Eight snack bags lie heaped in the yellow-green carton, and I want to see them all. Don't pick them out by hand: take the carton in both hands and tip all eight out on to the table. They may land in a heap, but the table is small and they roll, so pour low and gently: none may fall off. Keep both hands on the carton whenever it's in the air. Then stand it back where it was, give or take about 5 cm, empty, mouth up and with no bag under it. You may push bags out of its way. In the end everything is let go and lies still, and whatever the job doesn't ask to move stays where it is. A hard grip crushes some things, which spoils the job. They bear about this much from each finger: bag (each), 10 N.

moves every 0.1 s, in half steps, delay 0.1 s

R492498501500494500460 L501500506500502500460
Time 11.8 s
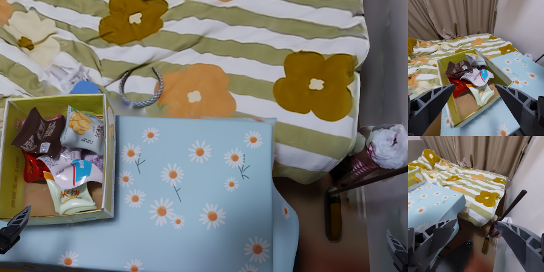C571 R605703273475559577595498532079e570680166 L402702285535558574590502456079e421678172

R482496502498488500460 L505498511502504500460
R461492503496472499462 L508496527502506502462
R445490503494460499480e564458490 L513494538501510504481
R423486504494450499492e583444495 L519492555503514504492
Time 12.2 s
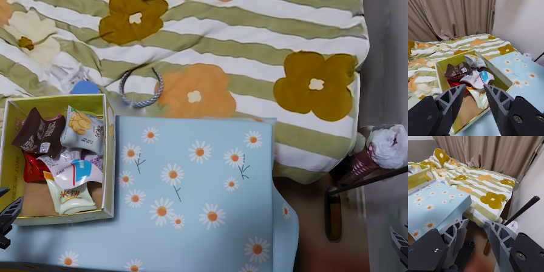C571 R599701273464560572589498546030e575677167 L403701289537558573588504453031e418678175

R405490501490440497500 L521492565501516506500
R384488505490436499500 L526490574499518508500
R374482509490436501500e594448549 L528488578497518510500
R363482512492442503500e593442559 L528490578490518511500
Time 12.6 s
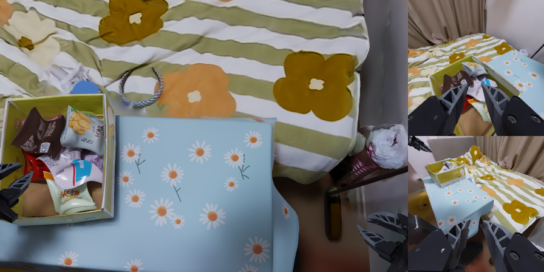C571 R578698274439563548563502578026e592668171 L408700303542560568582508443026e407678186

R362492508492446501500 L526492576488516513500
R358496507494456503500 L525492572484516516500
R359494511496464503500 L525494568482514516500
R358498509495470505500e547472601 L522496563479514517500
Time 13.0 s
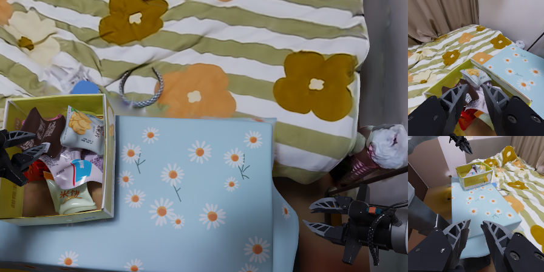C571 R550696277425563521533508594026e607661187 L413698318543571556574509433026e393671205

R359500509496476503500e534482607 L522500560477514519500
R362508506496482503500 L519500555477512521500
R359504511499486506500 L515502551475512523500
R353504512501492506500 L512504548474512527500e503444611
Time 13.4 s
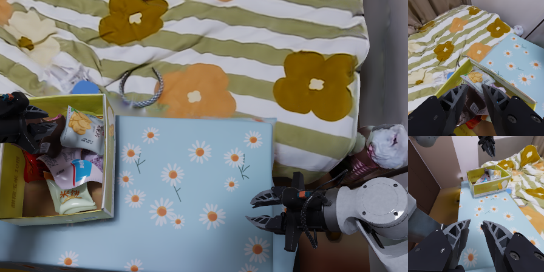C571 R521698279421561507519513597026e610662206 L417699329536585539566506425026e385658227

R351504512503494508500 L511504550476512527500
R352508506503496508500 L512506546478512527500
R356514507501498506500 L514508544480514528500
R355518501501496506500 L511514542480516530500e544458593
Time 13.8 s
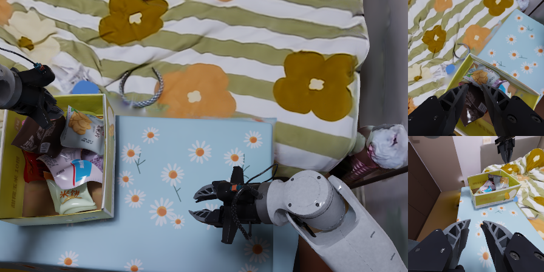C571 R492701282419559507517512598026e595679221 L419701338520596519557505418026e390650249

R355522501503496504500 L509518540480516530500e547444587
R357526497504496503500 L501520534484518532500
R357526497504494503500 L500524532485520534500
R357530495504490501500 L500530532486522532500
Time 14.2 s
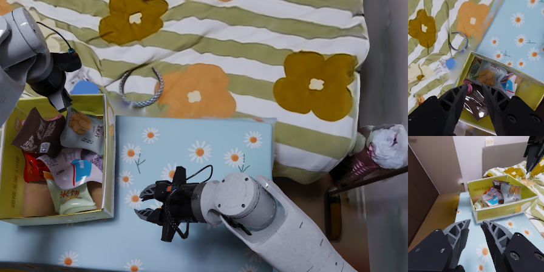C571 R463707283418557507515510598026e575689231 L421706345500600505545504411026e400643266

R359530495506488499500 L498532532488524533500
R360532493506484497500 L496536530490526533500
R360534491509480495500 L498540528491530533500
R376532493509480495500 L497538526494528529500e559494530
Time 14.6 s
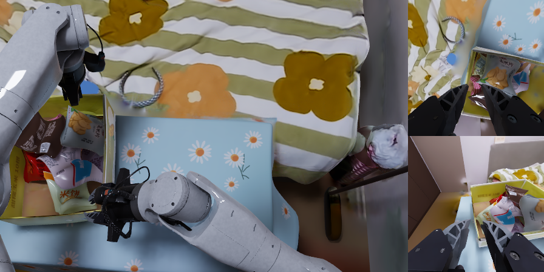C571 R435715282419558502506506600026e553691240 L422713352477597499525505403026e414640277

R390530493509478495500e398472535 L497538522497528526500e549494523
R424522496507484495500 L490522517499520520500
R450512493503490496500 L495516509498512512500
R478506497502494498500 L497508506499506506500
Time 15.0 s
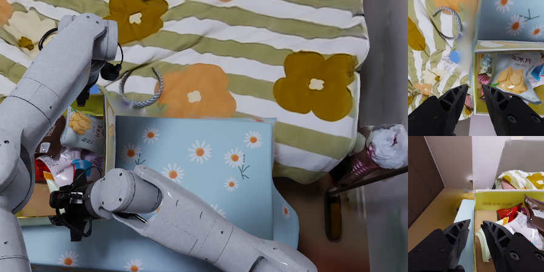C571 R416720281421561495494501600026e536687247 L421719356462592502507505400026e423640281

R492500499 L500506498
hold
hold
hold
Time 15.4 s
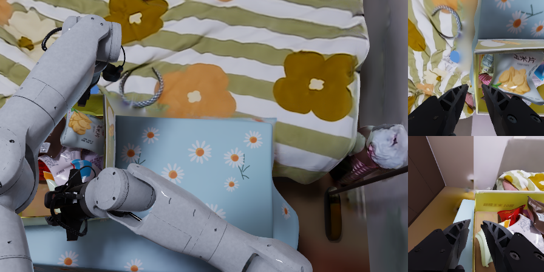C571 R414721281421561494492500600026e534686247 L421720356461592503505505400026e424640282

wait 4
R500510500 L500512500
R500522498 L500522502
R502536498 L502536500
R503544496 L502542498
R503542496 L503540496
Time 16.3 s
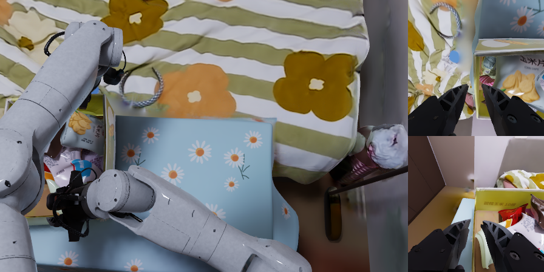C571 R414725280421561494491499600026e533686247 L421725356460592503505506400026e426643282

R501538496 L504536499e525512505
R500528498 L506528499e524508505
R500524498 L498518500
R500514498498502500474 L500510500498500500474
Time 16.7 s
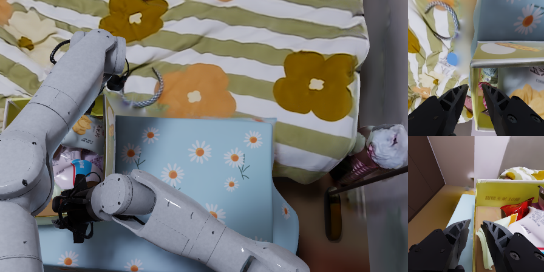C571 R414732280421561494492499600026e533687246 L421732356460592503506505400026e429645282

R500506498498502500474 L502506498498500500474
R498502498500500500488 L502502500500498500488
R498502498500500500493 L502502500500500500491
R500502498498500500493 L502502500500500500491
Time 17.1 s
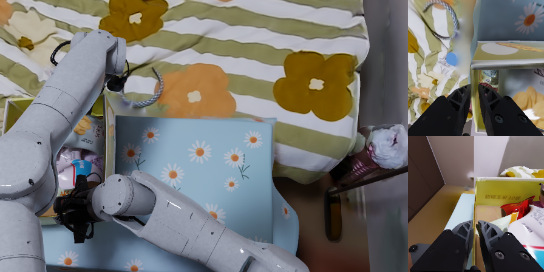C571 R414733280421561494492500600008e533687245 L421733356460592502506505400009e430646282

R500502498498500500493 L502502500500500498491
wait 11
R506496499 L506494501
R510490499500498498493 L510488501501500496491
R524476501501496494493 L519472507501496492491
R535464507501494490493 L525458511501494490491
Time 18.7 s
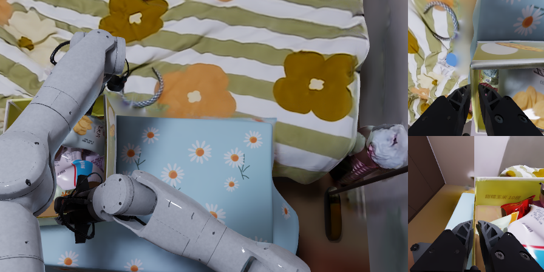C571 R416732280422563493492501600008e534686246 L422732356462592501507504400009e429645282

R553458513504492486493 L538448519504494484491
R568456517505490480493 L548444521505492480492
R586454520505488475493 L557438524506490473492
R596452523508488471492 L563434525508488469491
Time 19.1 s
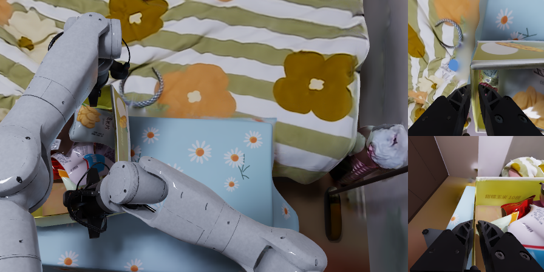C571 R428725282432572489486501599008e541683253 L430724358474597500513504401009e429641283

R604454524510484469492 L565432527509486467492
R608456525510482467492 L563434527511484465491e484468500
R609462529510482467492 L559440526513482465492e478474497
R605464528510482469492 L553446525512484469492
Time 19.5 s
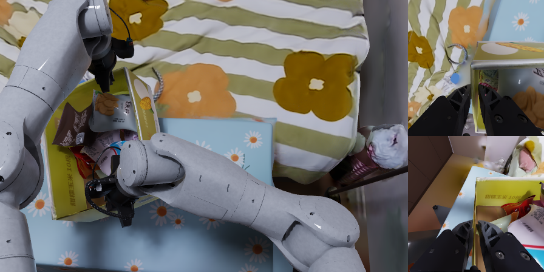C571 R450717286453587487475501597008e552671266 L443713361498600504526504403009e426637283

R605474532512480473492 L549458527512482473492
R604482534511478479492 L545466526511480479492
R606488540508476483492 L539478527508478483492
R607490547506474485493 L534482531508474485492
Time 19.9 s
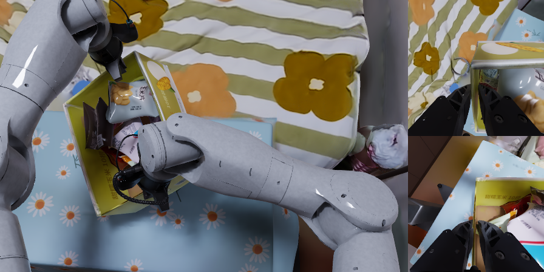C571 R472713293470595488461500592008e563657273 L452706366515598511540504409009e423636282

R604494554506472485493 L526484532510472485492
R597494557508472485493e539434511 L520484531512472485492
R586494554511474481493e524430513 L513484524515474482492
R579492555515474478493 L505480521517474480492
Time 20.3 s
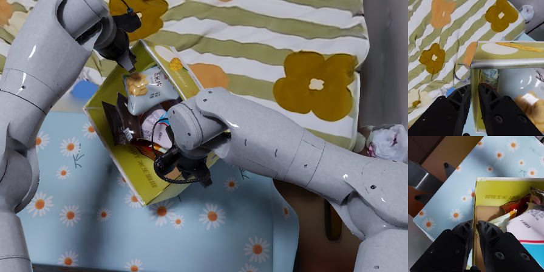C571 R492713304484598489443500582008e571646275 L458705371522595521559504419009e422640281

R567494553519474476493 L494480515521474477492
R562496553522476475493 L490482511526474475492
R548500547524476473493e490442511 L478488499528474473492
R538502546526474473493e484438512 L471488494530474476492e444570424
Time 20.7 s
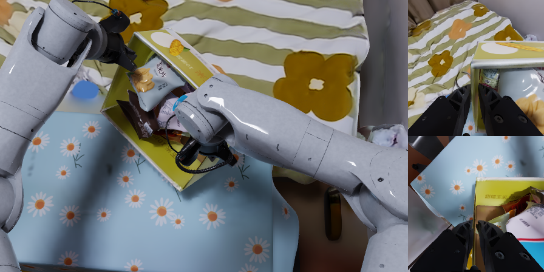C571 R505713316502600503428499570008e572637276 L457702373532586540574504433009e412652272

R529502540528472475493 L462492483529474478492e447566414
R521506537527474477493 L459496476529474480492
R516514530527474479493 L456504466529472482492
R514516530529472482493e487472504 L455506460530472484492
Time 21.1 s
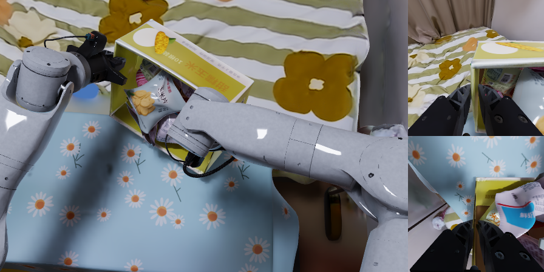C571 R510714325515596525416499554008e569630278 L451702369535569563586503449009e402666253

R515518526528472484493e489474505 L460510452530472486492
R515516524528472484493 L463512449530472486492e483536389
R512522518530474486493 L466518441532474488492e489526389
R508526513530476488493 L468522435532474490492
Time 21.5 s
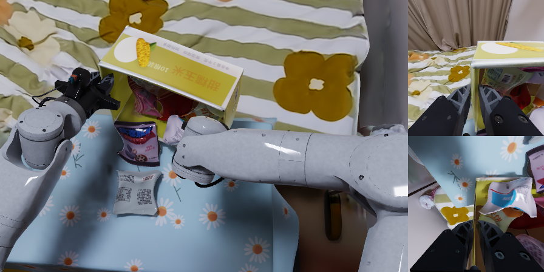C571 R512718331518585549406499535008e567627279 L444705359526549583595502469009e399677231

R508516503528478490493 L473514432527476492492
R506502497527480492493 L477502430527478494492
R504496497527480492493 L481494429529478496492
R505498495527482494493 L484498427529478496492
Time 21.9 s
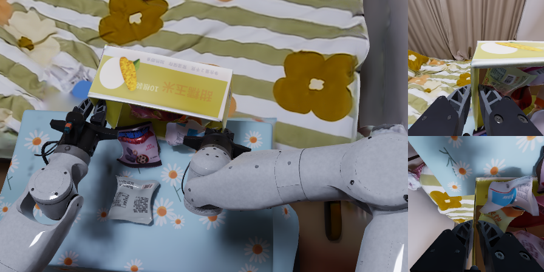C571 R512719333512571570402499518008e565627279 L439707345513528595599501486009e400680210

R507500491529484494493 L490502428529480496492
R510502489529484494492 L493504428529482496492e544514427
R512506487527486496492e494522501 L499510431527482498492e551518436
R514510488525486497492e500530500 L503512434527484498492
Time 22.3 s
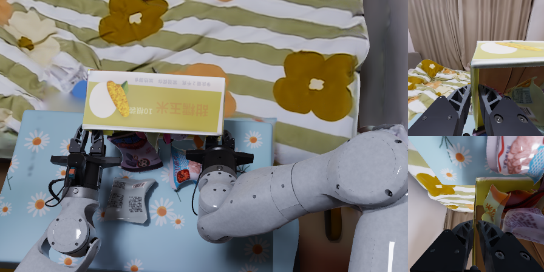C571 R511718332503553585400499504008e562628280 L437707331500505600600501500009e407682195

R516514486522490499492 L506516442524488499492
R516514484520492499492 L507516448522488501492
R514508486520494499492e503538496 L506508456520490501492
R514502486520496499492e517546492 L505504460520492499492
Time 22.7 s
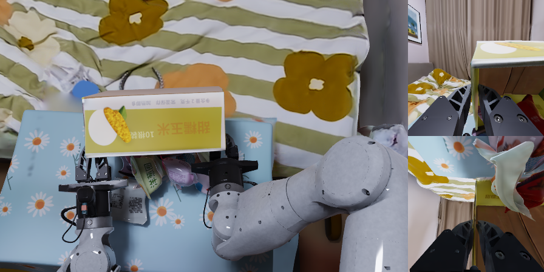C571 R511719329494536593400499494008e560633280 L438709319490487599600500510009e416685188

R516490486518498500492 L507492463522494501492e541510481
R516480486518500500492 L507480465522494501492
R514470486518500500492e617590443 L504468468520494501492
R522472483515504506492e606582436 L510466473518498502492
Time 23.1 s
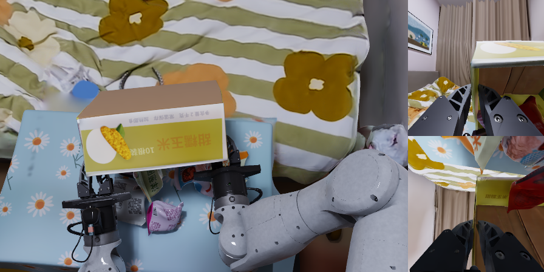C571 R512714326489520597401502488008e567643276 L439706311486471595599499515009e423687184

R518474488511502506492 L507468477516496502492
R515474494510500503492 L505470478514496502492
R512478498508500501492e536518471 L504476484510496499492
R514488502504500501492e539522469 L504484488506496499492
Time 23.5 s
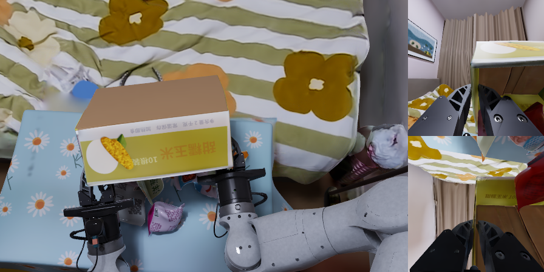C571 R513708324487511599401500486008e580652268 L441700306484462591599499517009e427686181

R513498480500498502492 L505490464504494501492
R510502459500498500492 L504494440502492500492
R510506441498498500492e536534454 L502500424500494498492
R507506430498498500492e542544441 L501498415500494498492
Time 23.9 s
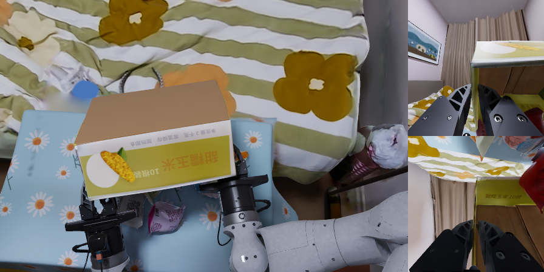C571 R513707318483509598401500483008e586655263 L442699297480460589598498521009e431684175

R511508445 L501498436
R509506465498502500492 L500498458
R508482485498502500492e529510466 L498474482e477482489
R509464495e538504459 L496456497498500500492e463480491
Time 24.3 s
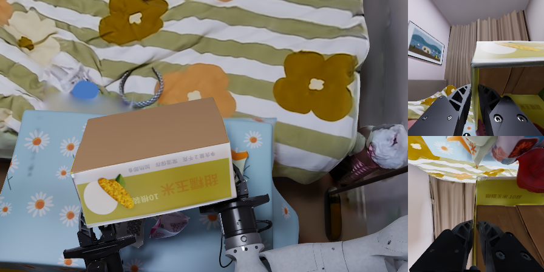C571 R513707308481509598402500481008e591661256 L442699285478461589597498523009e433678167

R510446503494506501492 L497434508496502499492
R505436507490504499492 L493426509494500497492
R503432510492504499492e528488475 L492426511494500497492
R502438512494504499492e524500471 L492430515494502497492
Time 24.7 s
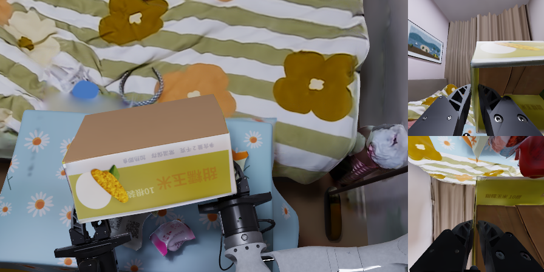C571 R512696308482515597402500481008e596659252 L441688286478466591597499523009e426672164

R504460513490506501492 L491448521492504497492
R502470518490506499492 L489460525492502497492
R498472528488506498492 L487462537490504499492
R497472536486506498492e494506503 L483462548488504498492
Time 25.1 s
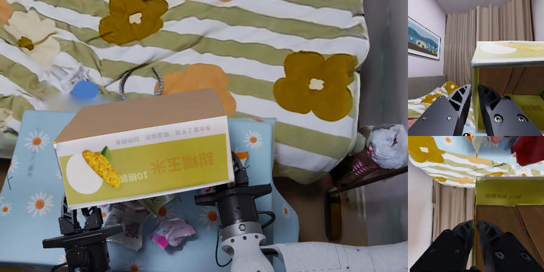C571 R511690310484524596401500483008e598658250 L440680291480475595598499521009e420668164

R496468546484508498492e489510507 L482458562486504498492
R497472552482510498492 L482460572484506498492
R493468564482510498492 L479456584484506498492
R492468572480510497492 L478454592482506500492
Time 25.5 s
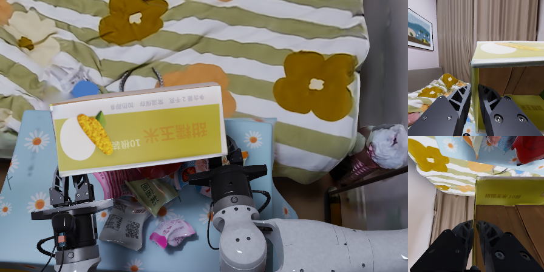C571 R509687318489540591401500487008e595658254 L437677304484491598599499516009e413670170

R491466580480510499493 L476452604482506500492e495564584
R492468586478512499493e456486544 L477454612482508500492e501574609
R493472580480510499493e456486541 L478458604484506500492
R494478572482510502493 L479462596486504502492
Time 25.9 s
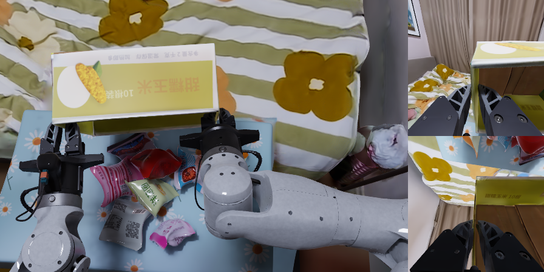C571 R507684332495557582400501493008e587655263 L433674324490511599599500510009e411681187

R498482556488508500493 L484470573490504501492
R500484542492506499493 L487472553496502501492
R503492523 L490482529
R507492511e501482508 L492484511
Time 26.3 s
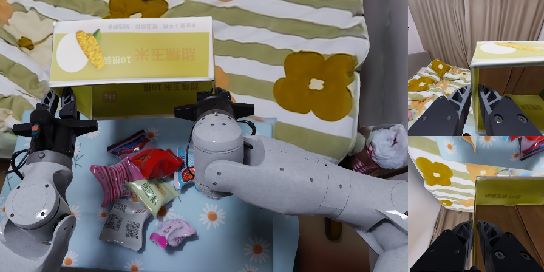C571 R505683341497565576400500497008e581652268 L431671337493521598600501507009e410687204

R506496503e503484504 L494488503
R508496503 L496488503
R508498503 L496488503
R508498503 L496488503
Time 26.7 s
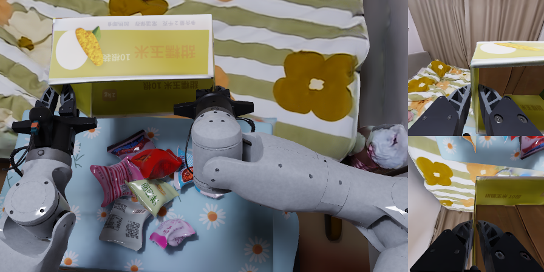C571 R505682342498565576400500497008e581651269 L431671337493521598600501507009e409687205

R506498503 L496490501
R506500503 L496492501
R506500503 L496494501
R506502501 L496496501
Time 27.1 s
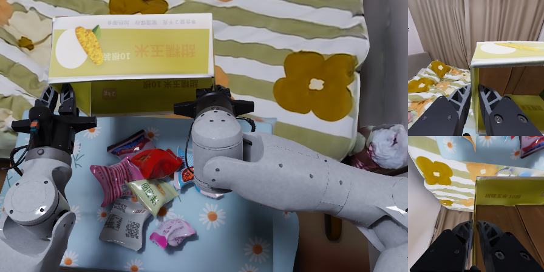C571 R505682342498565576400500497008e581650269 L431670338493520598600501507009e409687206

R506502501 L496496501
R504502501 L496498499
R504502501 L496498499
R504502501 L496498499
R504502501 L496498499
R504502501 L496498499
R504502501 L496498499
R504502501 L496498499
R504502501 L496498499
R498498502496504499492 L487494508496500499492
R490496503492506499492 L480490515494502501492
R470484510488510500492 L461480535488506500492
R458480514482512500492e434452544 L447476551482510500492
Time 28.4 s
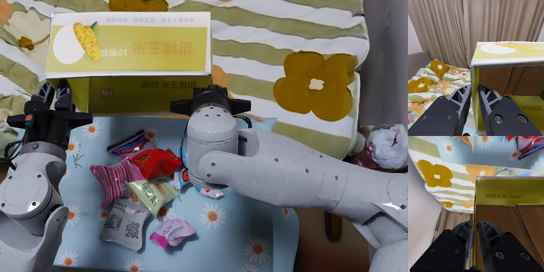C571 R503681342499569573400500500008e577648271 L429669340495524597600501504009e407685210

R437466518478518499492e414392555 L429464575480516501492
R425458518478524499492 L421460592475522503492e406402600
R421452505480528499492 L422458586475524505492e397366587
R423464486478530501492e382382510 L428468571473526506492
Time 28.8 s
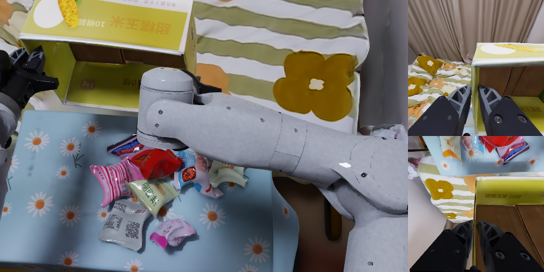C571 R490677343508581557401499515008e559632280 L417663355510541591599502488009e395673227

R437470473480526501492 L445478549475524507492
R446474466482522502492 L455482534477520507492
R453486457481520504492 L465494520477518507492e484416542
R456488454483518504492 L468494514477516507492e493426539
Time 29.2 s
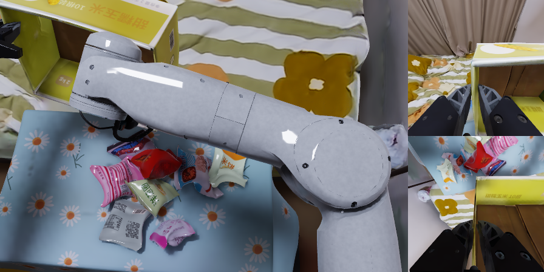C571 R477672336513591540406499534008e540614280 L408659364524557579595503469009e385650239

R457492448481518506492e446458481 L471500506477516509492
R457494448481518506492 L473502502478516511492
R455498444481518508492 L478504499478516511492
R452502437479520509492 L480510495474516513492
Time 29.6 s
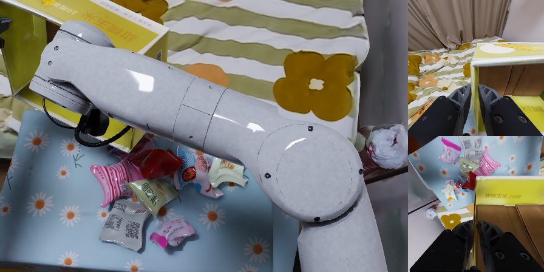C571 R467671325512597523412499548008e530608276 L405659365530570564589504455009e385638248

R447508428476522513492 L483516492472518514492
R444512424476522515492 L483518488471520518492
R436518419473522521492 L484528484471522522492
R429524414470524524492 L485534480470524524492
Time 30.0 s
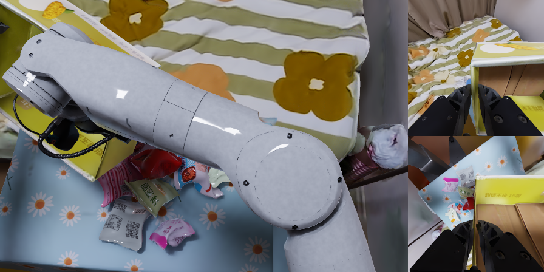C571 R457672311502600504422500562008e525608275 L403662362529585544579505439009e390629258

R423530411470524526492e496518503 L485544476470524526492
R421534413470524526492e499524506 L487550476470522526492
R424538421474524527492 L491556475472522529492e538472535
R420544421476524531492 L490560472474524531492e533472527
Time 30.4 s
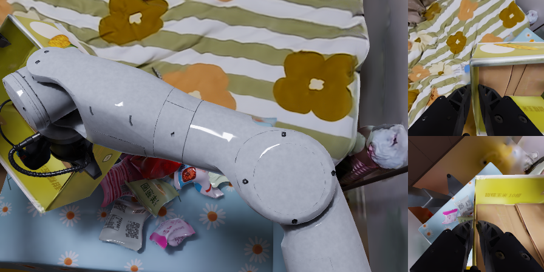C571 R441678295482597485436500577008e525614276 L401670358517596522565506424009e398623267

R415550424475524533492 L488570470473524533492
R413554428475524533492 L486576470475524535492
R410562431477524535492 L488588468477524535492
R410570433479526536492 L490598466477526533492
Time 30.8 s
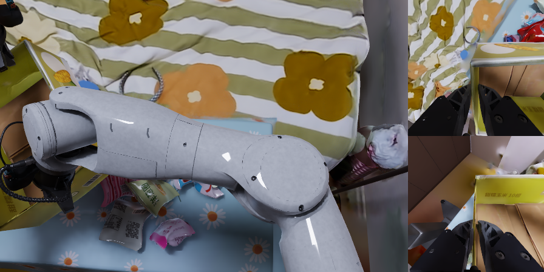C571 R424689283456587477453499588008e528632277 L398683354496600505547507412009e404621271

R411580442481526534492 L490610470479526534492
R412588450483524534492 L488618472482524532492
R423592459486518528492 L487622476486520526492e518534513
R434594465489514523492 L487622478489516523492e522538513
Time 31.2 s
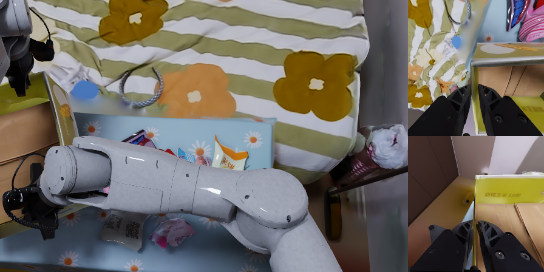C571 R407707275433571480471499596008e527656271 L396704350473596498528506404009e407627274

R455586474492510515492 L489608480492510515492
R473582478495504507492 L494600483493504507491
R486566486 L500578488
R494550487e484524472 L503562490
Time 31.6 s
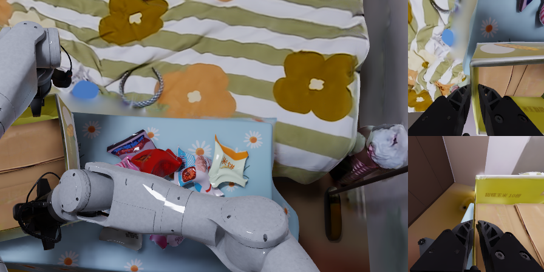C571 R400725273425564482477500597008e522667263 L395724349464593498520506402009e411635276

R503526494498504500492e500522482 L521538497496500499491
R506504497496508501492 L534522501496504499491
R512496504497508504492 L543508508498506500492
R516494504499508504492 L547506508498506500492
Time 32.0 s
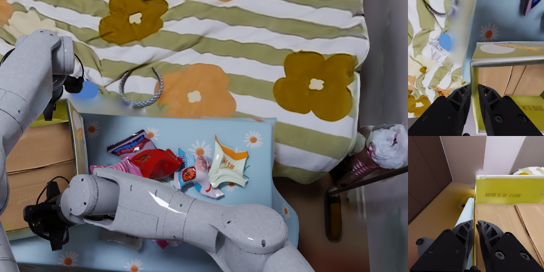C571 R403731274426565485480500598008e524671260 L400730350464593498517505402009e416639278

R517492506500508502492 L551504509498506500492
R515490506498508502492 L549504509498506500492
R515488506497508504492 L547504508498506502492
R515490506497508504492 L550504507498508500492
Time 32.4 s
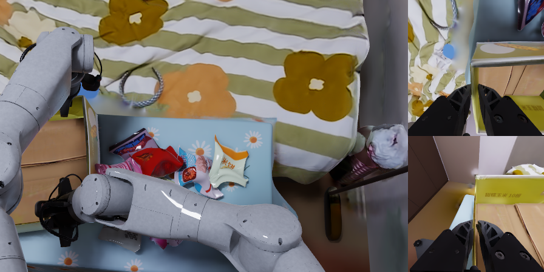C571 R408732278425565490487500599008e530673261 L410730354464593500511505401009e421640281

R514492504500508502492 L544506506498506500492
R512490504500506502492 L540506505498506500492
R492492499 L512506500
R473494492 L484508496
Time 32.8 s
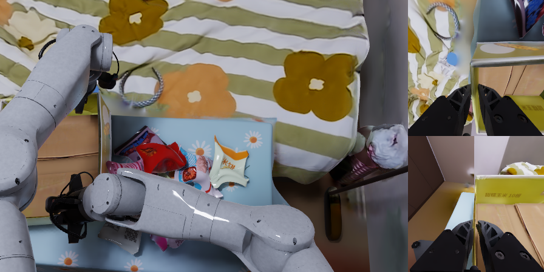C571 R412732280425565494492500600008e534675261 L418730356465593503505505400009e426640282

R473498490 L483514494
R483502490 L491518491
R489502490 L499516492
R491502491 L501514492
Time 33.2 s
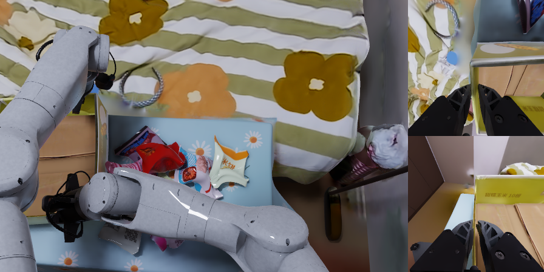C571 R410732281424565494492500600008e532674261 L416731356464593503505505400009e426641282

R491500489 L501510492
R491500489 L501508492
R493500489 L501508492
R493500489 L501508492
R493500489 L501506492
